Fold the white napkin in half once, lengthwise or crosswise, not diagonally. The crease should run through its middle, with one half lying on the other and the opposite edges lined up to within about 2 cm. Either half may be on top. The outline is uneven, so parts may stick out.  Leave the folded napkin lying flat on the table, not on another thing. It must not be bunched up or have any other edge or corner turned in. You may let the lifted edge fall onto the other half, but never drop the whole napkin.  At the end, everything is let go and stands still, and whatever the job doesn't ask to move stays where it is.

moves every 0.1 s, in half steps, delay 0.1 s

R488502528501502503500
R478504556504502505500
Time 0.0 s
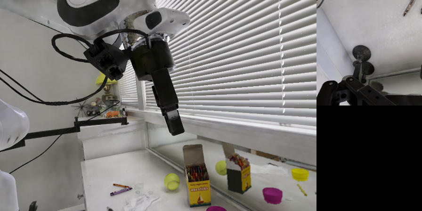C503 R507518343522596485500515599089e375431358

R465506581507504508500
R466504575505504507500
R461502577508504506500
R456500581508506506500
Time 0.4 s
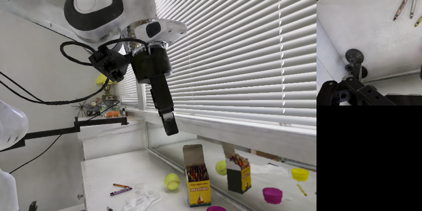C503 R505519352519597486500514599089e375431358

R450502589510506507500
R456500572506504505500
R455500574508504506500
R454500577507506508500
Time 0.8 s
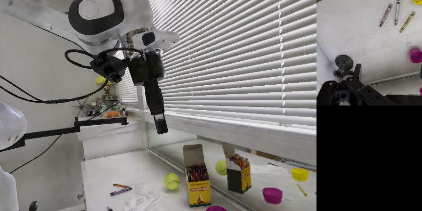C503 R500520363515598489501511599089e373432357

R450502589509506509500
R459500571506506505500
R458498573508506506500
R454500576507506508500
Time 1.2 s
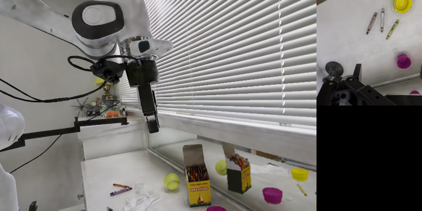C503 R495521374512599491502508600089e372432357

R449500586509506509500
R459498571505506507500
R458496573505506507500
R458496577507506508500
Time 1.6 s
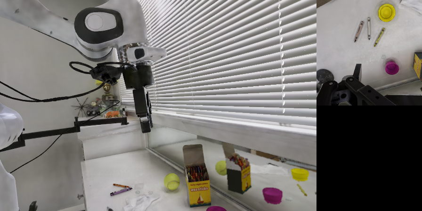C503 R490523385508599494503506600089e372432357

R457496584509506509500
R463494571507506508500
R467494564505506507500
R473494558505506507500
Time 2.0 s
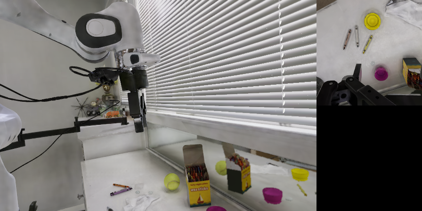C503 R485524395506600497504503600089e372432356

R475494553504504509500
R477494549504504509500
R483494543504504509500
R485494537504504506500
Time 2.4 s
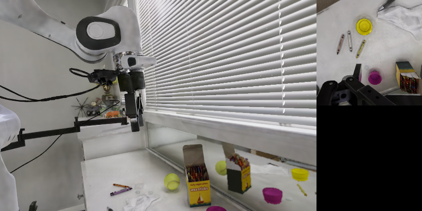C503 R482524402504600498505502600089e372432356

R487494534504504506500
R485494533504504506500
R485494533504504506500
R486494531504504506500
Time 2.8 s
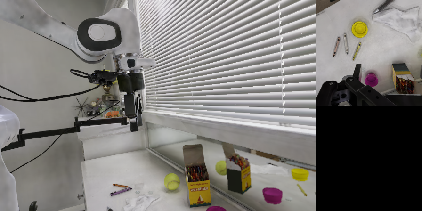C503 R481524405503600499506501600089e373432356

R488494528502504505500
R491492522502504505500
R492492516502502505500
R493492514502502505500
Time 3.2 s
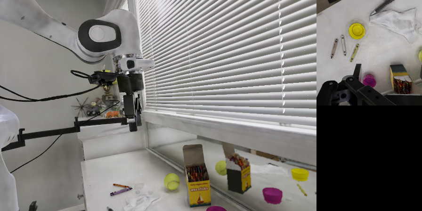C503 R480524407502600500506500600089e373432356

R493492514502502505500
R493492514502502505500
R493492514502502505500
R491492513502502505500
R492492512502502505500
R495492511
R495494509
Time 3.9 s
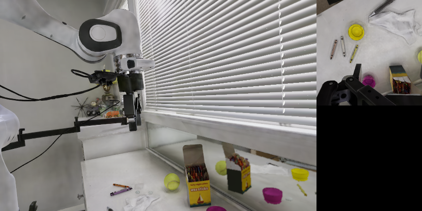C503 R480524407501600500506500600089e374432356

R495494509
R495496509
R495496509
R496496507
R497496505
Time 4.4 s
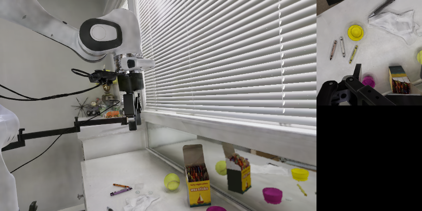C503 R480524408501600500506500600089e374431356

R497496505
R497496505
R497498505
R498498504
hold
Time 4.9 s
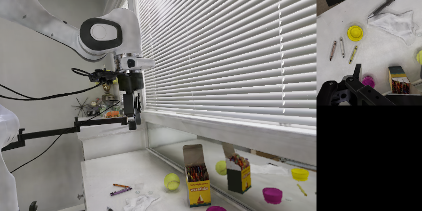C503 R480523408500600500507500600089e374431356

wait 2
R491528500502504501491
R484558501503508499491
R479582498503510499493
R478600495504510497500
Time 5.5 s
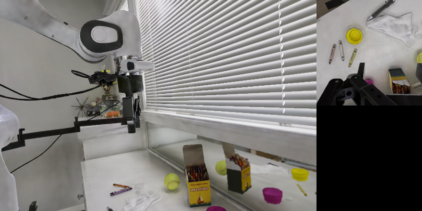C503 R478527409498600501509499600079e375431357

R477606493505510496500
R479602494505510494500
R480602492504510493500
R480602492504510493500
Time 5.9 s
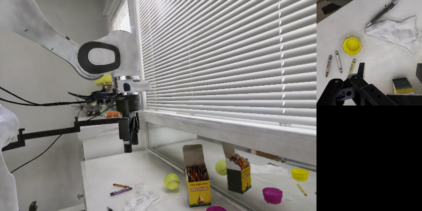C503 R475541409498600502514498599080e377430358

R481600493504510493500
R483602494505512494500
R483602494505512494500
R486596493505510496500
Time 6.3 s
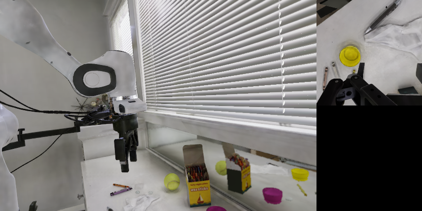C503 R472555409499600504520496598080e381429359

R489574495503506495500
R494562495503506495500
R497554496503506495500
R497550496503504495500
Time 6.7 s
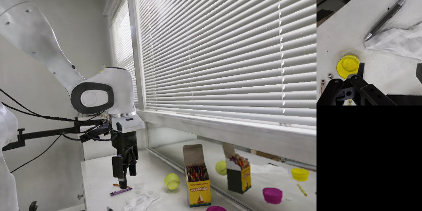C503 R470566408499600506524495597080e389428362

R496546495501504494500
R496540495501502494500
R496532495
R498528495503502495500
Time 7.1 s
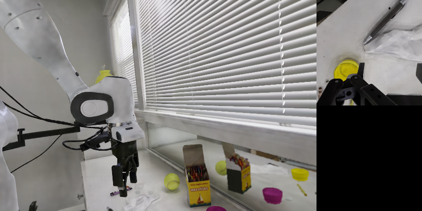C503 R470571408499600506526494596080e395427364

R498526495503502495500
R498524495501502494500
R497524492
R497518492
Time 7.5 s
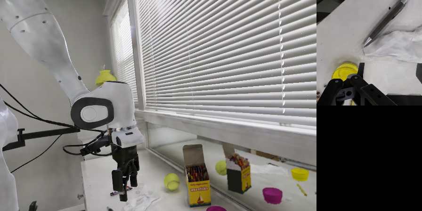C503 R469575409500600507527494596080e399427365

R497512492
R499506493
R499502493
R497502492
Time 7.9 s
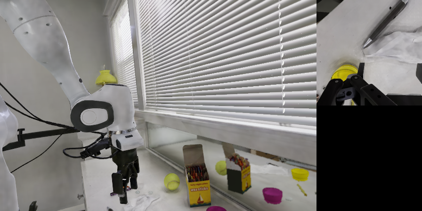C503 R469576409500600507527493596080e401427366

R499500493
R499500493
R499500493
R499500493
R499500493
R498500495
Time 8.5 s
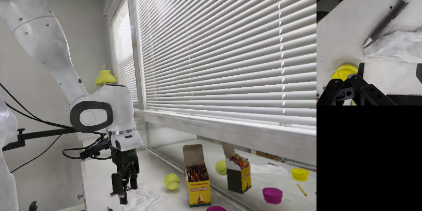C503 R469577408501600507527493596080e401427366

R497498496
R499496497
R498496499
R500496500
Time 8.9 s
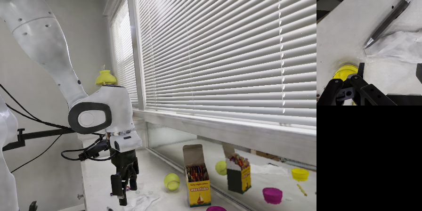C503 R469577408502600507527493596080e401427366

R500496500
R500496500
R499496497
R499496497
R499496497
R500494500
R500494500
R500494500
R501494498
R501496498
R499496497
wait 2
R500526500500498500500
R499556502500494500500
R498580504501492503500
R498592504500492504500
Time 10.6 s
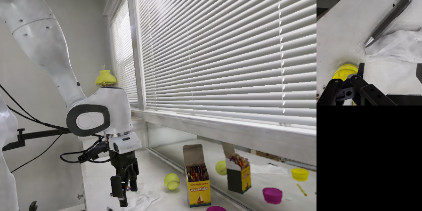C503 R469579408504600507526492596080e403427367

R500592504500494504500
R502578505500494504500
R506566505499496506500
R511552505
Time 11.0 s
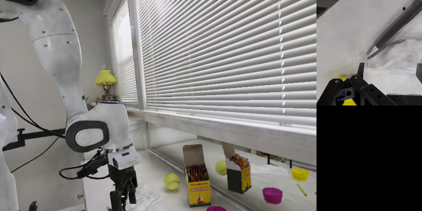C503 R468589408504600507524492597080e417429372

R515544506
R514536507
R509530509
R505528507
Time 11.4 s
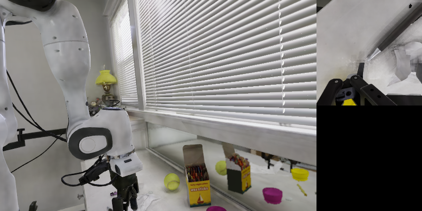C503 R469593407503600507524492597080e424431374

R504526506
R504522509500500504484
R505518512500500504484
R504516509499500506475
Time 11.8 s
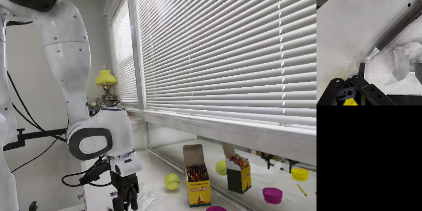C503 R469593408505600508523491597072e424431374

R499514502498500508486e518506505
R498502504497506510460
R496494500499512511460
R495480502498524513460
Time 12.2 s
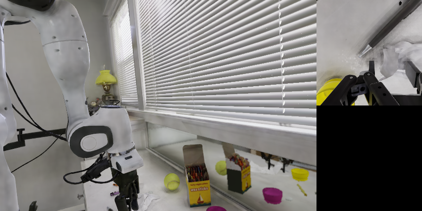C503 R470591410506599509524490597049e423430374

R494468504498530513460
R497458510495534511465
R500448518491536509475
R501444525487526507480
